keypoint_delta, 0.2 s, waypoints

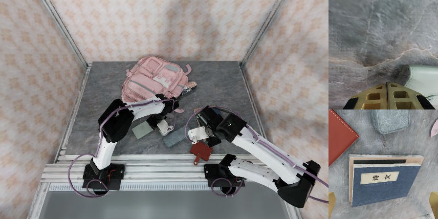R 202 713 291, -1 92 39, -36 -37 86, 96. L -68 836 370, -29 95 4, -64 -17 -75, 0. Camera 849, 0 87 49, 100 0 0

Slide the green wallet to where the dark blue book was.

R468503499480500485475513478 L489498493493497487492500487
